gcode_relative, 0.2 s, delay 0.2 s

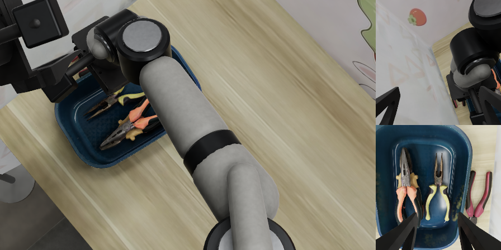R 302 234 140, -16 2 -99, 8 100 0, 45. L 279 255 371, 79 2 -61, -30 -85 -43, 89. Camera 218 -56 1017, 14 16 -98, 75 -66 0

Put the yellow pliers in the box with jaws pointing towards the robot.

M2
